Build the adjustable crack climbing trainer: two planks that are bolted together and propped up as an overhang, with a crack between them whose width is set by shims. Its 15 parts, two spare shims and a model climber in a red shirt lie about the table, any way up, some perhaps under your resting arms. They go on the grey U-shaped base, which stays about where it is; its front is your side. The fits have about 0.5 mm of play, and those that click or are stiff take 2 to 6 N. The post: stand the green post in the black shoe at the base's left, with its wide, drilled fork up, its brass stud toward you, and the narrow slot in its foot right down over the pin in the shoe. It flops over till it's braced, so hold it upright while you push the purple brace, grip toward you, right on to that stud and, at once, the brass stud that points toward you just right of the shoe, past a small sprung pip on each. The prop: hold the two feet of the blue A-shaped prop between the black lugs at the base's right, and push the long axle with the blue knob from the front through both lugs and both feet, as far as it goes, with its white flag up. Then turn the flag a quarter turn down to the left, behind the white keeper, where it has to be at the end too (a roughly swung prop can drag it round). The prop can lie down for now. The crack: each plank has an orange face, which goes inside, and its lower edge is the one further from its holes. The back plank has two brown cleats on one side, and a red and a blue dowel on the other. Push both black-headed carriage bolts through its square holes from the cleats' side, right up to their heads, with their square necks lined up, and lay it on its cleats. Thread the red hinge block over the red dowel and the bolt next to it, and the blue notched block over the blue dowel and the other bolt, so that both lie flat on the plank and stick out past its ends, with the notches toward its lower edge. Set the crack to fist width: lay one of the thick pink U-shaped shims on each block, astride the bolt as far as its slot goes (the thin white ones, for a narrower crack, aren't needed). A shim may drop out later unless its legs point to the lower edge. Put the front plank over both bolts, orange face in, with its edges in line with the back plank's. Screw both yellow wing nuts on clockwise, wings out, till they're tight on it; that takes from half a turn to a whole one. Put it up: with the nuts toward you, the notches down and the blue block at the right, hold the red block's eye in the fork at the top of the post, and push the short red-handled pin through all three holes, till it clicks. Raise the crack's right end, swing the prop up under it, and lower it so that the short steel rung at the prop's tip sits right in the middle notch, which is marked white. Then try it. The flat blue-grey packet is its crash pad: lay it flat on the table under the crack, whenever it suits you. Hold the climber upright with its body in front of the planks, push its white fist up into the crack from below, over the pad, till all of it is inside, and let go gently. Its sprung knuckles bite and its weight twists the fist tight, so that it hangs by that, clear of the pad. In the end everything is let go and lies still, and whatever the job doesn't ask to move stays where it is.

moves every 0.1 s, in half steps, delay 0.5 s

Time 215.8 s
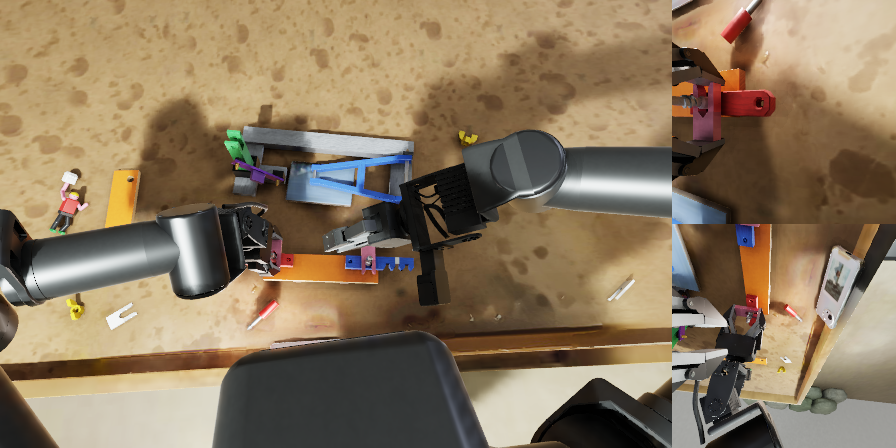C572 R501659296422562492440421486024e612583278 L470704302525597500504499600058e397613264

L500500498
hold
hold
L500500498502500500514
